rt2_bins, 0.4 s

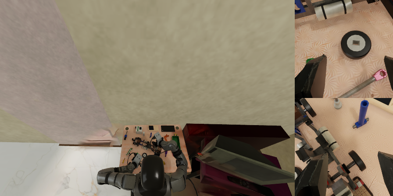R 316 -34 112, 48 43 -76, 57 -81 -9, 53. L 189 82 41, 63 -48 -60, -61 -79 -1, 61. Camera -55 50 1145, 64 0 -77, 2 -100 2

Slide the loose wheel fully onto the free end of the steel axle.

0 127 131 130 109 132 179 88 128 129 128 128 128 128 56
